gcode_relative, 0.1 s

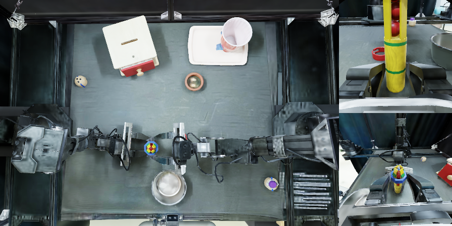R -52 65 143, -3 97 -23, 100 3 0, 41. L -53 66 36, -10 -99 -11, -99 10 0, 28. Camera 3 -6 849, 8 1 -100, 0 -100 -1

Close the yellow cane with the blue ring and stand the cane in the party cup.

T1 G91 G1 X0.1 Y0.1 Z1.1 A0.0 B0.0 C0.0 S0.0
T2 G91 G1 X0.0 Y0.0 Z0.0 A0.0 B0.0 C0.0 S0.0
